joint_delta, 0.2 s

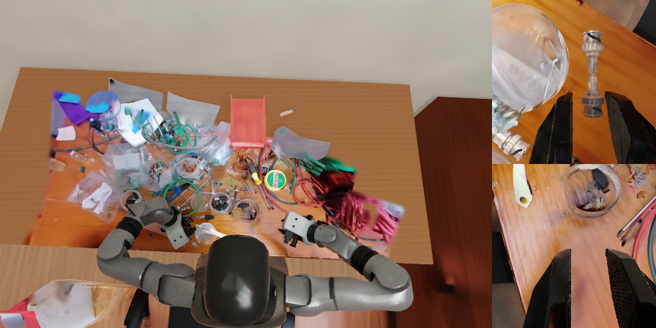R joints 7 -114 23 -42 62 -5 18, 167 -113 117, 24 66 -71, 94 -34 0, 21. L joints -32 76 -52 5 6 -50 -63, 135 176 14, -31 -39 -87, -57 81 -16, 21. Camera 48 -2 1051, 31 1 -95, 5 -100 1

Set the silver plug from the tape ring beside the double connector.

R500500500500500500500499 L491542505448450519477499
